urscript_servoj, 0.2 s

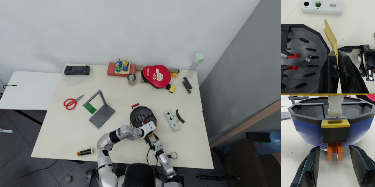R joints 5 -21 24 -20 14 6 3, 291 -53 60, 85 51 -14, 51 -86 0, 41. L joints -79 35 -40 -5 -98 74 22, 299 -48 153, 32 -63 -71, -88 -48 3, 3. Camera 46 19 1061, 49 2 -87, 7 -100 2
servoj([0.0826, -0.3750, 0.4169, -0.3558, 0.2462, 0.1128, 0.0545]) # right
rq_move(128) # right
servoj([-1.3718, 0.6115, -0.7035, -0.0955, -1.7020, 1.2967, 0.3855]) # left
rq_move(245) # left

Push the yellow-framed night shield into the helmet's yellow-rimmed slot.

servoj([0.0780, -0.3706, 0.4180, -0.3370, 0.2437, 0.1004, 0.0577]) # right
rq_move(228) # right
servoj([-1.3718, 0.6116, -0.7033, -0.0966, -1.6994, 1.2962, 0.3837]) # left
rq_move(255) # left
